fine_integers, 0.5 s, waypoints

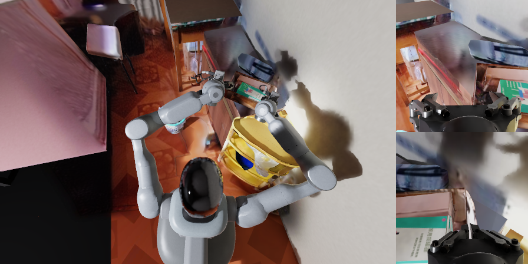R 637 -387 780, 73 -37 -58, -47 -88 -1, 4. L 658 -81 877, 79 -20 -58, -24 -97 0, 96. Camera -84 13 1632, 47 2 -88, 8 -100 2
63747,-38718,78017,25392,-6387,13190,370,65841,-8102,87733,26778,-3245,13805,9579

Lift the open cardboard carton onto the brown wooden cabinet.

62983,-39105,77688,24258,-8217,12551,0,65426,-7706,88364,26782,-3257,13806,9642
